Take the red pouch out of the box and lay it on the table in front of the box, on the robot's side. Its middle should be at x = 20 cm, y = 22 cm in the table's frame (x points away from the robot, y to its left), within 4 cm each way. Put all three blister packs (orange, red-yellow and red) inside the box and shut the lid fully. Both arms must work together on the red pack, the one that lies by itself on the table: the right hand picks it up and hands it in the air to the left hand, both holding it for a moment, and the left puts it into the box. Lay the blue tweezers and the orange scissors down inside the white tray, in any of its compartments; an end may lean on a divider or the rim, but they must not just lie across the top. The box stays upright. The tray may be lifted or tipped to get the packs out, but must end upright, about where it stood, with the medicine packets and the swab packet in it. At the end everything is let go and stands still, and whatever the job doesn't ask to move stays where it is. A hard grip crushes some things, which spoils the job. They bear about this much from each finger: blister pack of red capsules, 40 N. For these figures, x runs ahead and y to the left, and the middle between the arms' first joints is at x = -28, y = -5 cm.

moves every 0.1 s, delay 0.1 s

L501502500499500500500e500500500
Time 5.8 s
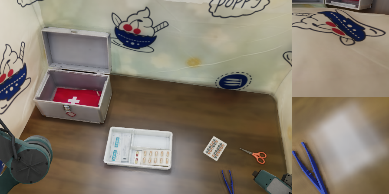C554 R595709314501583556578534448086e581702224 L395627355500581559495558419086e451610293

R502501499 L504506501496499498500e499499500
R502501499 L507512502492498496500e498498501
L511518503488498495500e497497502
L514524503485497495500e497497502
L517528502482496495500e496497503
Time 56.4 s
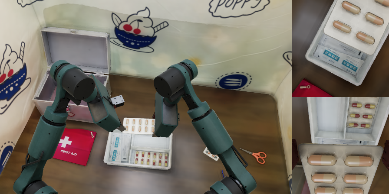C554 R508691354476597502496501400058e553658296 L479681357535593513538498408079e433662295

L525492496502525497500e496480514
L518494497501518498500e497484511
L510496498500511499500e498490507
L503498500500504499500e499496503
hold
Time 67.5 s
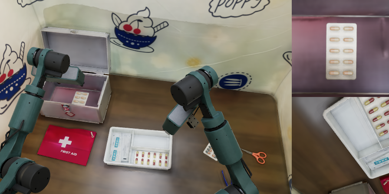C554 R525689356486598515432501426073e556666292 L429697405506591541599500485078e419657307

R523526497501535500500e497523478
R525525496502535500500e497522477
R526523493502536500500e498521476
R527522491503535500500e498519475
R528520490504533500500e497518475
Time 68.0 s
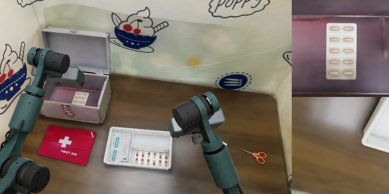C554 R537701354498597523402503479073e554676282 L429697405506591541599500485078e419657307

R528518488504532500500e497516476
R527516487504530500500e498514477
R525513486504527500500e498512479
R523511486503524500500e498510481
R520509488503520500500e498508484
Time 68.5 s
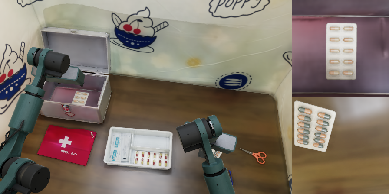C554 R552710347514595528408502540073e552685269 L429697405506591541599500485078e419657307

R516507490503516499500e499506486
R511505492502512499500e499504490
R507503495501507500500e499502494
R503501498e500501497
hold
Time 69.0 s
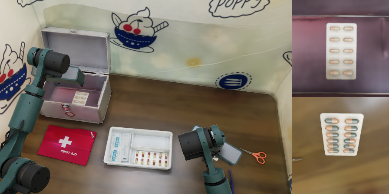C554 R558713343521594527420500560073e552687264 L429697405506591541599500485078e419657307

hold
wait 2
R503510505e502502498
R508534516e507506496
R512553520e511508495
R511546514e510507495
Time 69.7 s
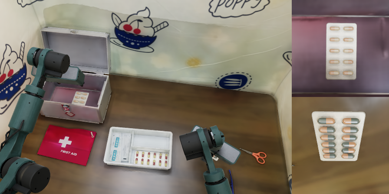C554 R559719346520594528420500560073e553688263 L429697405506591541599500485078e419657307

R505521505e505504497
R501504500
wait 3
R500501500
R500502500
R500502500
R500502500
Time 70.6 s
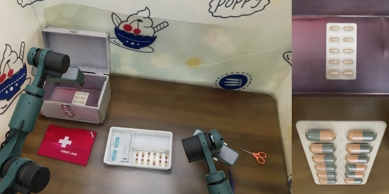C554 R562731349521594527420500560073e555690261 L429697405506591541599500485078e419657307

R500503500
R500503500
R500503500
R500503500
R500503500
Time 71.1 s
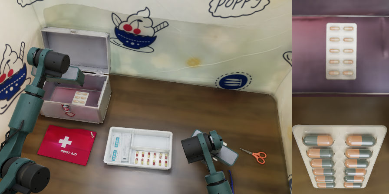C554 R562732349521594527420500560073e555690261 L429697405506591541599500485078e419657307

R500500500
R500500500
R500500500
R500499499
hold
R500500500500500500494
R500500500500500500494
R500500500500500500488
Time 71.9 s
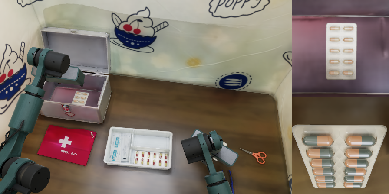C554 R562732350520594528420500560069e555690261 L429697405506591541599500485078e419657307

R500500500500500500488
R499500500500500500488
R500500500500500500488
R500500500500500500488
R500500500500500500494
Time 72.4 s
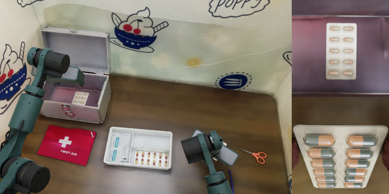C554 R562732350520594528420500560057e555690261 L429697405506591541599500485078e419657307

R500500500500500500494
R500493500500500500494
R500485500500500500504
R500472500
R500462500
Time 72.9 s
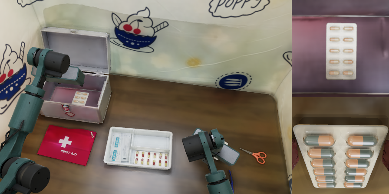C554 R562728349521594527420500560058e555690262 L429697405506591541599500485078e419657307

R500476501
R499494501
hold
hold
hold
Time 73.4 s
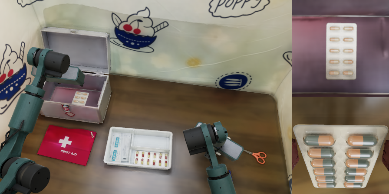C554 R562719349521594528420500560058e554687266 L429697405506591541599500485078e419657307

hold
R499499501500499500500e500499501
R494498503499495500500e500498503
R488498505498490501500e500497506
R482496508498485501500e500495509
R476494510497480501500e500494512
R472492512497477501500e500492515
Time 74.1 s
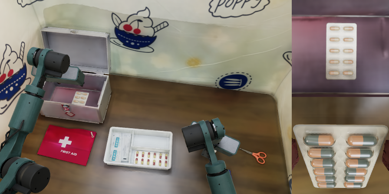C554 R556718352515595528410501545058e554686268 L429697405506591541599500485078e419657307

R468490512497474501500e500490516
R465489511497470501500e500489517
R464487510498468501500e501488518
R463485508498466501500e501487519
R462484506498465501500e500485519
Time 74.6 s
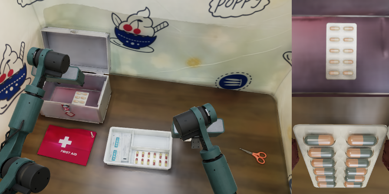C554 R538713358498597526400500491058e554680277 L429697405506591541599500485078e419657307

R463482504499465502500e500484519
R464481502500464502500e500484518
R466481500501465502500e500483518
R468481498501466502500e500483517
R471481496501467502500e500482516
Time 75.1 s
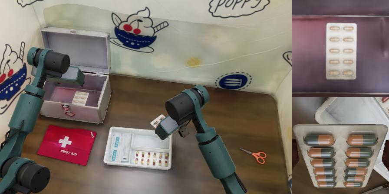C554 R519704359480596518428498431058e554672287 L429697405506591541599500485078e419657307

R474480495502469502500e500482515
R477481494502471502500e500483513
R480483493502474503500e500484512
R483485493502477503500e500486510
R486487494501481502500e500487509
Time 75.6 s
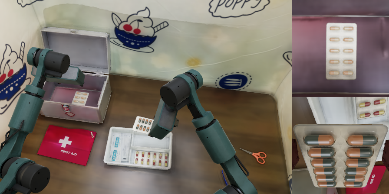C554 R507695357470595508471499404058e555664293 L429697405506591541599500485078e419657307

R489489496501485502500e500489507
R492492497501489501500e500492505
R496495498501494501500e500496502
R499498499e500499501
hold
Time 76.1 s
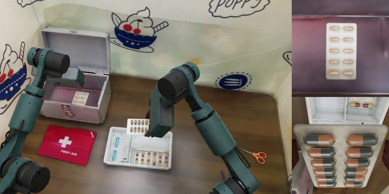C554 R501690354466594502496501400058e555659296 L429697405506591541599500485078e419657307

hold
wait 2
L505499498500502500500e501500500
L517495493499509500500e502499499
L533491486498518499500e504498499
L547487478498526498500e507498498
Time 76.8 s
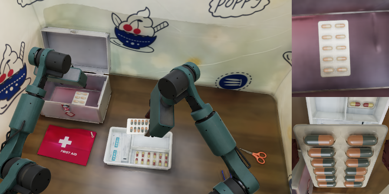C554 R501690354466594502496501400058e555659296 L435696403510592539597500475078e420657307

L558483469498533498500e509498497
L565480461499538499500e510497496
L567478453500542499500e510497496
L564478446500544499500e510497496
L558479444501544498500e510497496
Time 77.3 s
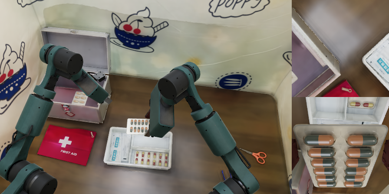C554 R501690354466594502496501400058e555659296 L466686382533592521559498419078e424656305

L549481445502541498500e510498495
L538485450503535499500e508499495
L527489460502526499500e506499496
L515494475501516499500e504499498
L506497491500506500500e502499499
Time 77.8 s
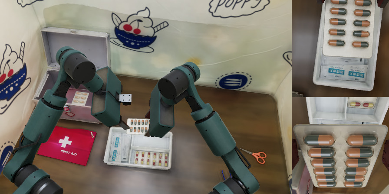C554 R501690354466594502496501400058e555659296 L486678356542591500500500400078e429655303

hold
hold
hold
hold
L507515500e502506495
L520542500500501500500e507515487
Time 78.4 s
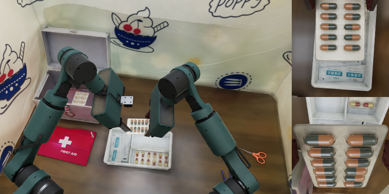C554 R501690354466594502496501400058e555659296 L487679355542591499497500400078e429655302

L522548498e508517485
L511525497e504509491
L502505499
hold
hold
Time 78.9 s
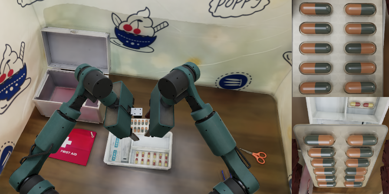C554 R501690354466594502496501400058e555659296 L493692355542591498496500400078e431659298

hold
L500500500500500500495
L500500500500500500495
L500500500500500500489
L500500500500500500489
L500500500500500500489
L500500500500500500489
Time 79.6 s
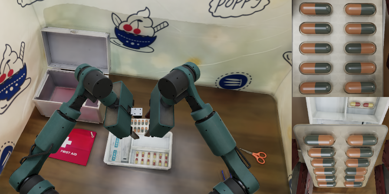C554 R501690354466594502496501400058e555659296 L493692355542591498496500400064e431659298

L500500500500500500489
L500500500500500500489
L500500500500500500489
L500500500500500500495
L500500500500500500495
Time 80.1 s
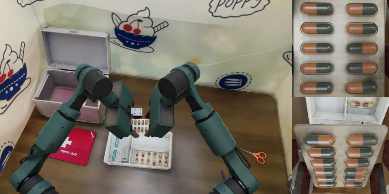C554 R501690354465594502496501400058e555659296 L493692355542591498496500400058e431659298

L500500500500500500495
L500500500500500500505
hold
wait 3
R500500500500500500516
R500500500500500500516
